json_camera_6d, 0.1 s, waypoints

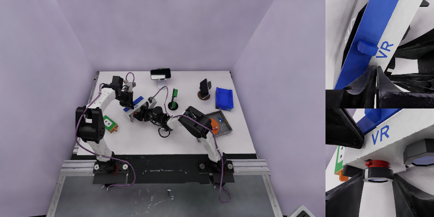R -168 44 1023, -84 -31 44, 48 -7 88, 40. L -197 -11 1003, 41 21 89, 90 8 -43, 0. Camera 951, 0 -52 -85
{"right": {"position": [-0.168, 0.044, 1.023], "rotation": [0.241, -0.949, -0.205, 0.478, -0.068, 0.876], "gripper": 0.040}, "left": {"position": [-0.197, -0.011, 1.003], "rotation": [0.165, -0.974, 0.155, 0.898, 0.084, -0.431], "gripper": 0.000}}

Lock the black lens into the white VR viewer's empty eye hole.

{"right": {"position": [-0.172, 0.041, 1.026], "rotation": [0.232, -0.951, -0.206, 0.493, -0.068, 0.867], "gripper": 0.000}, "left": {"position": [-0.198, -0.008, 1.009], "rotation": [0.183, -0.970, 0.159, 0.898, 0.100, -0.428], "gripper": 0.000}}
